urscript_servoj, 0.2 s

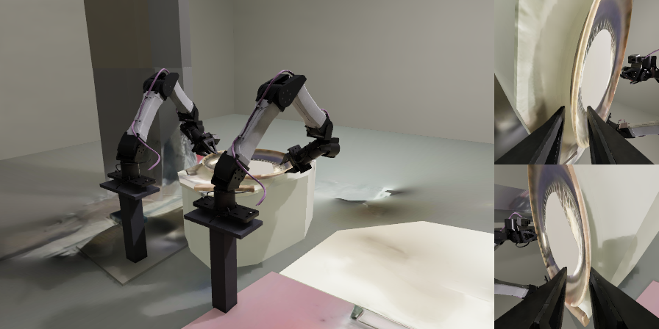R joints -14 131 87 -56 -53 -15, 404 -183 54, 10 80 -60, -3 -60 -80, 29. L joints 14 133 88 -56 53 14, 406 185 43, 9 -79 -60, 3 -60 80, 29. Camera -694 -806 455, 77 56 -30, 59 -81 0
servoj([-0.2500, 2.2796, 1.5232, -0.9796, -0.9245, -0.2540]) # right
rq_move(173) # right
servoj([0.2477, 2.3129, 1.5364, -0.9690, 0.9176, 0.2528]) # left
rq_move(173) # left

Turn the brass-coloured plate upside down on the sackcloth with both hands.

servoj([-0.2442, 2.3182, 1.5274, -0.9676, -0.9265, -0.2455]) # right
rq_move(175) # right
servoj([0.2443, 2.3154, 1.5125, -0.9446, 0.9173, 0.2352]) # left
rq_move(175) # left
